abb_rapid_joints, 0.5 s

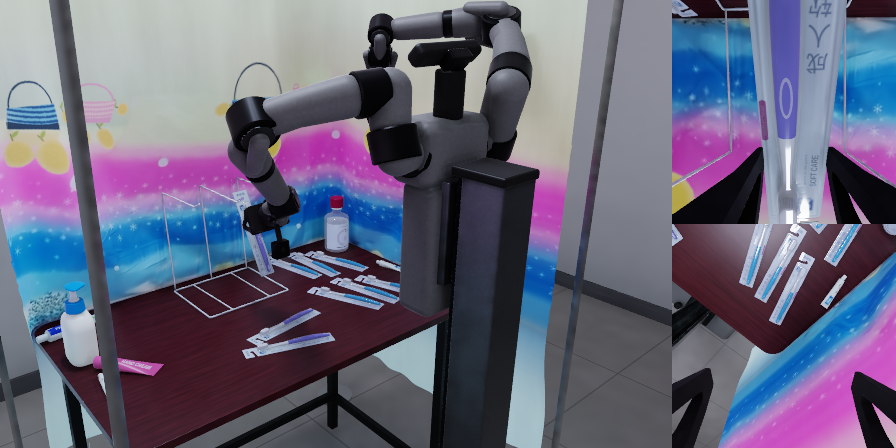R joints -116 48 -87 -97 83 81 -31, 361 -169 472, 4 0 -100, 67 -74 2, 89. L joints -71 59 -106 -113 -95 25 -42, 460 167 253, 87 -2 -50, 1 100 -2, 39. Camera -844 991 811, 72 -61 -34, -65 -76 0
T_ROB_R: MoveAbsJ [-115.9,47.5,-87.1,-96.7,82.7,80.9,-30.5], vmax, fine, tool0;
T_ROB_R: g_MoveTo 89.0;
T_ROB_L: MoveAbsJ [-71.2,59.0,-105.7,-113.3,-94.6,24.8,-41.8], vmax, fine, tool0;
T_ROB_L: g_MoveTo 39.4;

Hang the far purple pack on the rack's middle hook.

T_ROB_L: MoveAbsJ [-69.4,57.5,-104.7,-110.4,-95.6,26.3,-40.4], vmax, fine, tool0;
T_ROB_L: g_MoveTo 34.5;
